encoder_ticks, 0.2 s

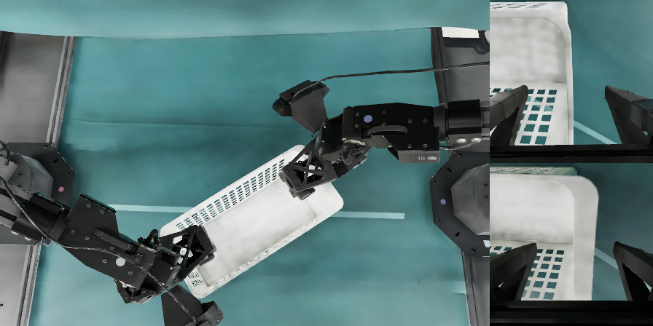R joints -5 0 25 4 59 49, 24 -114 120, -5 11 -99, 54 -83 -12, 67. L joints -25 6 21 5 61 31, -133 119 110, 4 -8 -100, -54 84 -9, 67. Camera -160 3 805, 29 1 -96, 2 -100 -1
1987,2047,2337,2091,2716,2610,67,1767,2111,2284,2104,2741,2399,67

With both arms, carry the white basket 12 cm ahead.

1987,2058,2348,2090,2711,2610,67,1772,2119,2295,2102,2739,2400,67
